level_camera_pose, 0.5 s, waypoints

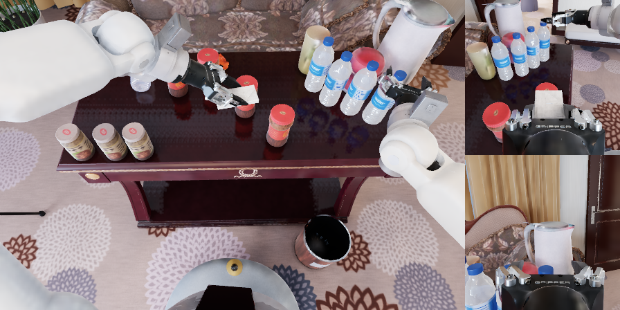R 453 540 554, 35 18 92, 93 6 -37, 85. L 24 531 469, 74 65 16, 21 0 -98, 50. Camera 764, 0 87 50, 100 0 0
R613635389535518592593506463085 L506633367574565516521500402050

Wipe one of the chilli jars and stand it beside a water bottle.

R578642382512523597599503487088 L506633367574565516521500402007
